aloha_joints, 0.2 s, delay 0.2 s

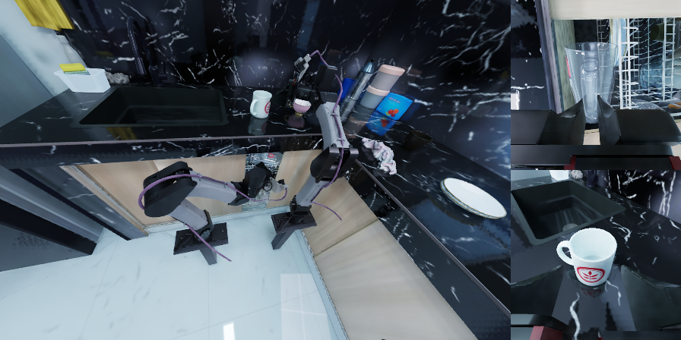R joints -11 88 109 -27 -64 -6, 385 -146 108, 59 80 -4, 80 -59 3, 86. L joints -74 74 28 37 -33 85, 215 -78 -162, 75 -65 -11, -10 6 -99, 14. Camera -260 122 335, 65 -23 -72, -22 -97 11
[-1.299, 1.283, 0.496, 0.651, -0.578, 1.481, 0.16, -0.187, 1.533, 1.907, -0.466, -1.114, -0.110, 0.99]

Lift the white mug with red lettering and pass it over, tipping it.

[-1.299, 1.283, 0.496, 0.651, -0.578, 1.481, 0.00, -0.180, 1.534, 1.888, -0.470, -1.107, -0.107, 1.00]
